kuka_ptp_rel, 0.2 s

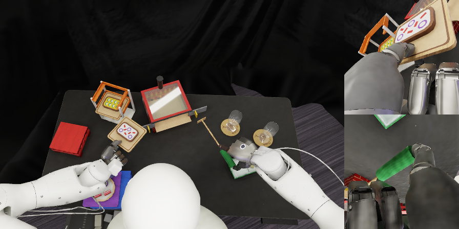R joints 74 -79 -1 111 -125 6 13, 403 -240 131, 12 5 -99, -84 -52 -13, 80, tips -59 -53 202, -59 -148 199, -28 -76 99, -8 -78 93, 10 -84 81. L joints 102 -69 -45 123 78 -24 27, 440 222 174, 89 -45 -7, -9 -2 -100, 4, tips -38 93 193, -37 104 193, -19 77 101, 2 79 94, 20 86 84. Camera 63 -15 1165, 46 2 -89, 4 -100 -1

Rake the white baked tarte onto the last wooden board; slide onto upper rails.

R: GRIP(36.4)
L: PTP_REL {A1 2.19, A2 -5.12, A3 0.21, A4 -2.11, A5 2.19, A6 -2.04, A7 -0.78}
L: GRIP(0.0)
